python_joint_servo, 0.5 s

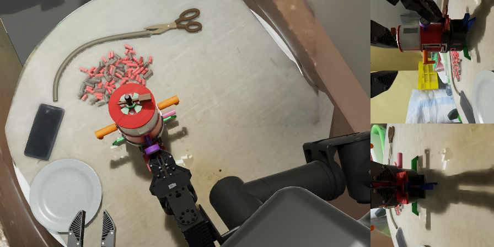R joints -7 -20 64 -123 123 -17 95, 313 1 119, 70 -15 -70, 20 98 0, 8. L joints -24 85 -97 -122 -155 44 -33, 284 170 212, 79 -59 -15, 60 80 3, 40. Camera 182 20 1005, 17 -13 -98, -61 -79 0
right.servo_j([-0.115, -0.346, 1.109, -2.149, 2.140, -0.304, 1.655])
right.gripper.move(0.008)
left.servo_j([-0.426, 1.477, -1.692, -2.127, -2.706, 0.762, -0.578])
left.gripper.move(0.040)

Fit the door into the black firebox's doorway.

right.servo_j([-0.062, -0.325, 1.069, -2.130, 2.187, -0.327, 1.610])
right.gripper.move(0.000)
left.gripper.move(0.041)
